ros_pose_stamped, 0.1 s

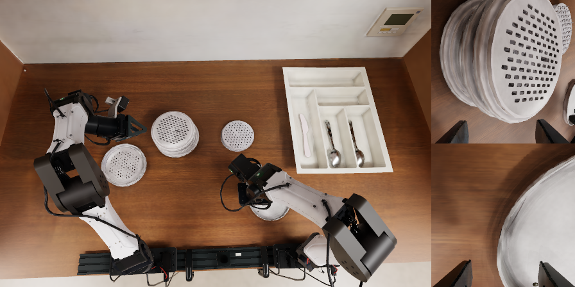R 181 -94 39, -1 0 -100, 1 -100 0, 42. L 393 266 126, 13 -73 -67, -12 -68 72, 42. Camera 35 45 931, 36 -3 -93, -3 -100 2
right_pose: {position: {x: 0.1805, y: -0.0938, z: 0.0386}, orientation: {x: 1.000, y: 0.005, z: -0.004, w: 0.002}}
right_gripper: {position: 0.0415}
left_pose: {position: {x: 0.3928, y: 0.2659, z: 0.1255}, orientation: {x: 0.913, y: -0.027, z: 0.085, w: 0.399}}
left_gripper: {position: 0.0423}

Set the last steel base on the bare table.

right_pose: {position: {x: 0.1804, y: -0.0939, z: 0.0259}, orientation: {x: 1.000, y: 0.005, z: -0.008, w: 0.002}}
right_gripper: {position: 0.0402}
left_pose: {position: {x: 0.3927, y: 0.2660, z: 0.1253}, orientation: {x: 0.913, y: -0.027, z: 0.084, w: 0.399}}
left_gripper: {position: 0.0421}
